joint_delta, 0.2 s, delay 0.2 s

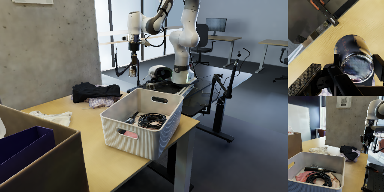R joints -8 -16 -8 -152 -4 139 26, 400 -109 223, 3 -1 -100, 63 78 1, 52. Camera 1241 858 565, -64 -66 -40, -72 70 0

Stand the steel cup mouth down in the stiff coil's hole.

R574573602616536435659460
